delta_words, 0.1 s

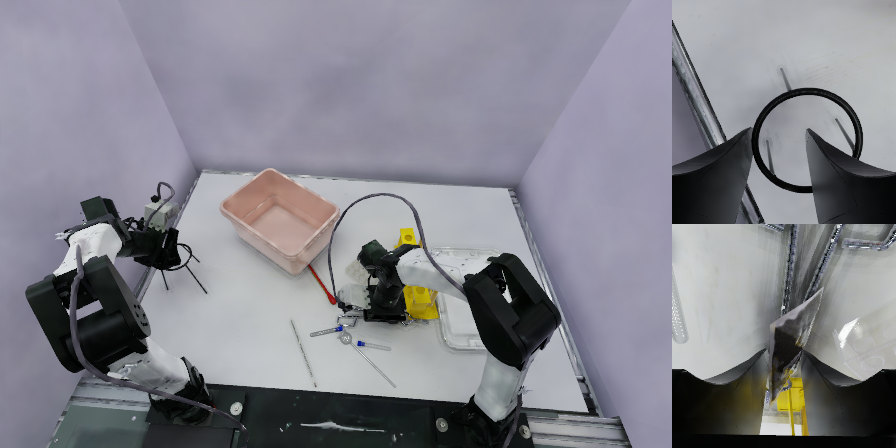R 147 821 363, -9 100 -2, -5 2 100, 31. L -423 721 477, 26 78 58, 92 -1 -40, 48. Camera 835, 0 78 63, 100 0 0

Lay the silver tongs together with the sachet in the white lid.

R left 1 up 9 away 1 tipaway 1 cw 1 tipleft 1 close 1 L right 0 open 1
